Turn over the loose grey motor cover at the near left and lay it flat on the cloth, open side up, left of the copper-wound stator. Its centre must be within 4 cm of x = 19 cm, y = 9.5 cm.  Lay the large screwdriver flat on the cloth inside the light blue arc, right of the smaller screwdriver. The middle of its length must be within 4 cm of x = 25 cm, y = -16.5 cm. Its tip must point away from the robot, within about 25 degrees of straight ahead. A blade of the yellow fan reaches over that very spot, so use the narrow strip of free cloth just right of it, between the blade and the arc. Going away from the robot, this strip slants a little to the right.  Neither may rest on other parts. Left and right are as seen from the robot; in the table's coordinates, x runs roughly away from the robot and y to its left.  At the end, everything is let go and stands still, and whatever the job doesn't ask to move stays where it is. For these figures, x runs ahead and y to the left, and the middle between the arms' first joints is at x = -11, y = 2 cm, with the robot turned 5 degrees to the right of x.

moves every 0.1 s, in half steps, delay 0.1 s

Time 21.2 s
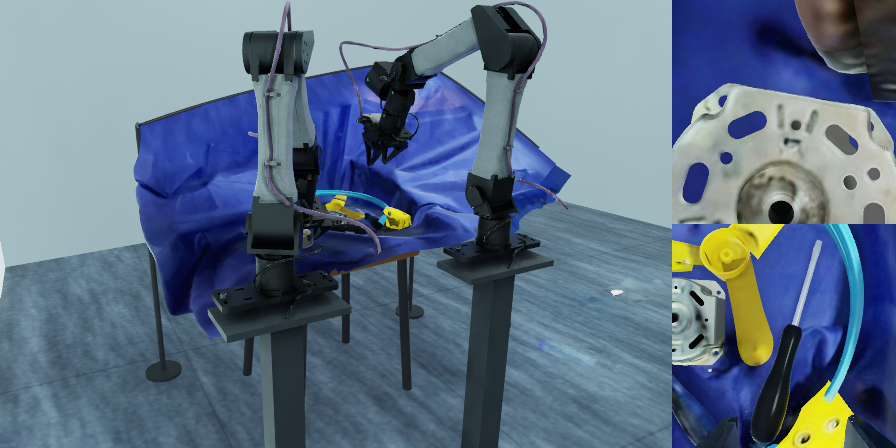C518 R524570588476589540585500552039 L475605551484585551596502527090

R494510499
R495508502
R495506502
R497504501
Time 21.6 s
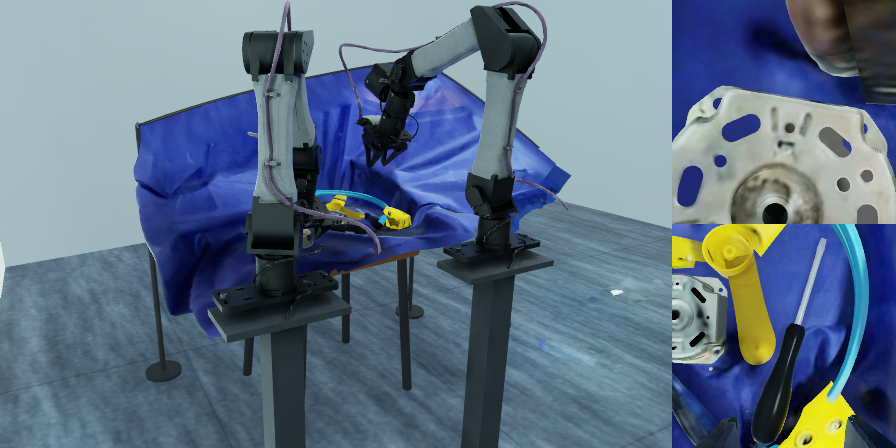C518 R524570588475588540584500554039 L476605551485585551596501527090

R500504500
R500504500
R500506500
R501504498
R500504500
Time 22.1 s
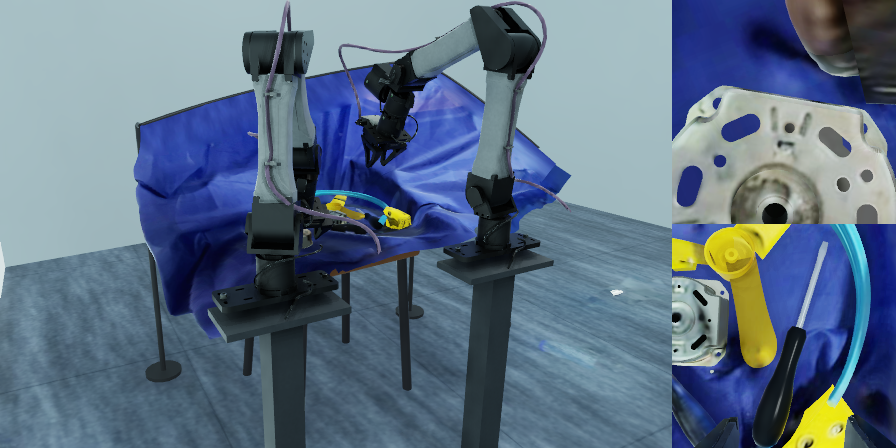C518 R523571588475588540584500554039 L476605551485585551596501527090

hold
hold
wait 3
L498500499500500500470
L498500499500500500470
